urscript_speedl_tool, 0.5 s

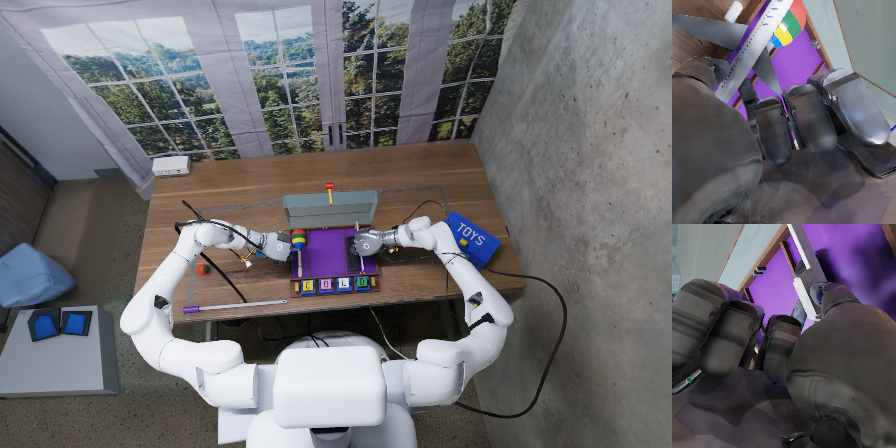R 94 1277 662, -15 77 63, 99 8 14, 7, tips -38 -159 236, -38 -172 237, -15 -141 140, 8 -146 132, 23 -149 128. L -199 1242 599, -4 87 50, 100 0 8, 13, tips -57 150 228, -58 169 228, -27 144 136, -6 144 133, 13 147 129. Camera 1353, 0 86 51, 100 0 0

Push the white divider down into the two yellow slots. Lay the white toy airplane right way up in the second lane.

speedl(in_tool([-0.020, 0.003, 0.024, -0.06, 0.09, -0.02]), a=5) # right
rq_move(255) # right
set_thumb([0.000, 0.000, 0.000]) # right
set_index([0.000, 0.000, 0.000]) # right
set_middle([0.000, 0.000, 0.000]) # right
set_ring([0.000, 0.000, 0.000]) # right
set_little([0.000, 0.000, 0.000]) # right
speedl(in_tool([0.000, -0.001, 0.001, 0.00, 0.00, 0.00]), a=5) # left
rq_move(255) # left
set_thumb([0.000, 0.000, 0.000]) # left
set_index([0.000, 0.000, 0.000]) # left
set_middle([0.000, 0.000, 0.000]) # left
set_ring([0.000, 0.000, 0.000]) # left
set_little([0.000, 0.000, 0.000]) # left
